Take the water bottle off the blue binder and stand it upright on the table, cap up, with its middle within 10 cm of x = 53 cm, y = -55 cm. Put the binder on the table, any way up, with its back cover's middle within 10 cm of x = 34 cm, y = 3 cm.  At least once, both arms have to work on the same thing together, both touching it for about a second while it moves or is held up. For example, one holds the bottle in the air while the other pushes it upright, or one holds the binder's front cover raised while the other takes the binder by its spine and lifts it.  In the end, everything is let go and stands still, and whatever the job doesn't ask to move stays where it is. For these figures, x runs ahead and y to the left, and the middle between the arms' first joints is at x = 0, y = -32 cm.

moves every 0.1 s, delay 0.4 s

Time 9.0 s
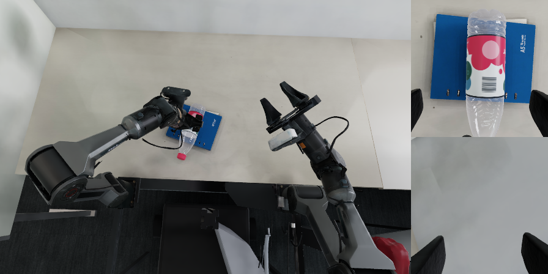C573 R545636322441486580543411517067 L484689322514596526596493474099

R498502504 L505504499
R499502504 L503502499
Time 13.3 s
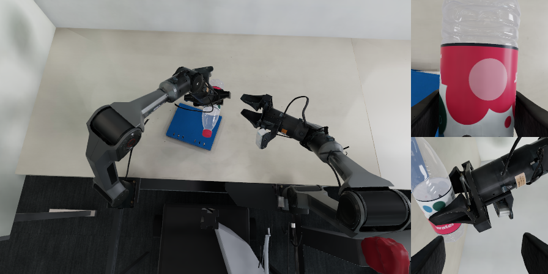C573 R531670328420527554483404524067 L513697347538592513593463492059

R495504495501495499500 L512489523500498490500
R494506494501494498500 L507492512500499494500
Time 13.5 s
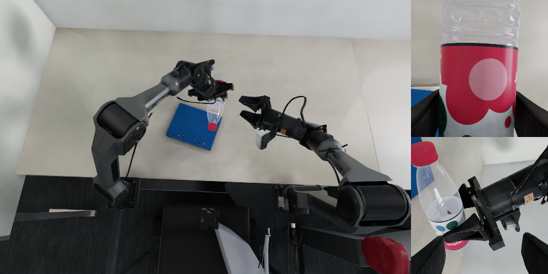C573 R531671328420529552481405523067 L517696352544589513590456495059

R494509493501492498500 L503494505500500497500
R493511492502491497500 L501495501
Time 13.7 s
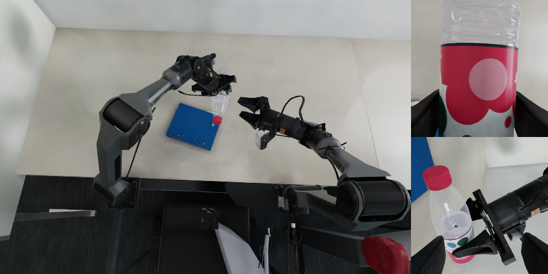C573 R530673327419530551479405523067 L520695356549586512587451497059

R493509492502491498500 L501495501
R494507493502493499500 L500495501
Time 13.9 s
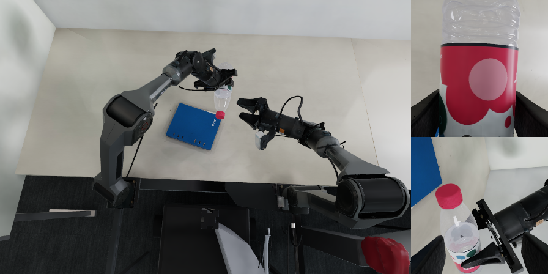C573 R530674327419532548477405522067 L522694361553584513584446500059

R495503494501495500500 L500495501
R496502495501495500500 L500495501
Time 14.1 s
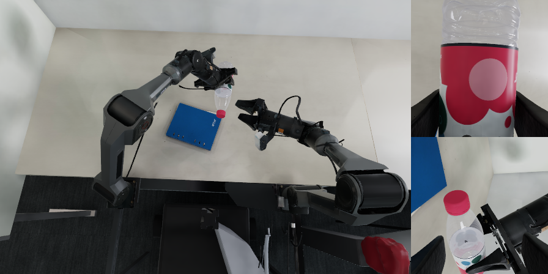C573 R529676326418533546474406522067 L522694361553584513584446500059

R496503494501495500500 L500496501
R495504494501494500500 L500497501
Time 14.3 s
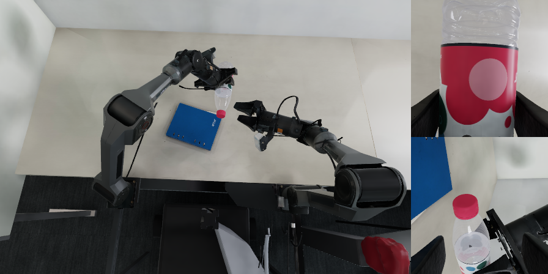C573 R528679325416535542471407520067 L522694361554583512584446500059

R495504493502494500500 L500497501
R496501494502495500500 L500498500
